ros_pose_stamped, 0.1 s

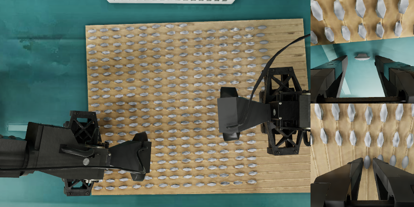R 17 -192 22, 4 0 -100, 100 7 4, 6. L -63 197 14, 2 38 -92, -100 5 1, 29. Camera -5 10 686, 5 3 -100, 1 -100 -3
right_pose: {position: {x: 0.0167, y: -0.1924, z: 0.0218}, orientation: {x: 0.683, y: 0.730, z: 0.013, w: 0.012}}
right_gripper: {position: 0.0063}
left_pose: {position: {x: -0.0630, y: 0.1967, z: 0.0143}, orientation: {x: -0.675, y: 0.712, z: 0.135, w: 0.139}}
left_gripper: {position: 0.0289}

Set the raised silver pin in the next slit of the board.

right_pose: {position: {x: 0.0166, y: -0.1939, z: 0.0180}, orientation: {x: 0.686, y: 0.728, z: 0.007, w: 0.018}}
right_gripper: {position: 0.0026}
left_pose: {position: {x: -0.0594, y: 0.2052, z: 0.0028}, orientation: {x: -0.668, y: 0.712, z: 0.144, w: 0.160}}
left_gripper: {position: 0.0278}
